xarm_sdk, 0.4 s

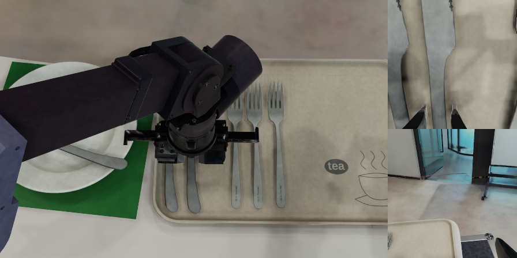R 247 -319 228, 99 -8 -8, -9 -100 -4, 88. L 361 -16 18, 9 0 -100, -1 -100 -1, 21. Camera 73 -23 678, 45 0 -89, 1 -100 0
right.set_servo_cartesian([247.0, -319.2, 228.1, -153.8, -85.1, -31.2])
right.set_gripper_position(850)
left.set_servo_cartesian([361.3, -15.6, 17.7, -179.7, -5.3, -0.3])
left.set_gripper_position(204)

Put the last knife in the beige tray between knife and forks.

right.set_servo_cartesian([247.0, -319.2, 228.3, -154.0, -85.1, -31.0])
left.set_servo_cartesian([360.4, -9.1, 49.3, -179.5, -5.0, 1.6])
left.set_gripper_position(202)
